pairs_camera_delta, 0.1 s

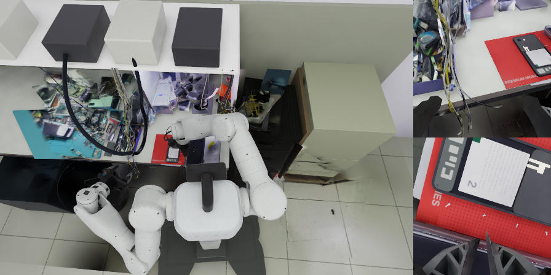R -129 75 1341, -5 44 90, -20 -89 42, 13. L -412 158 1176, 27 -41 87, 94 29 -16, 82. Camera 1257, -2 -47 -88

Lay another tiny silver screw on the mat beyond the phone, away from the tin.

R: position x=+45 y=-16 z=+5 rotation rx=-0.7 ry=-3.0 rz=-11.4 grip=-1
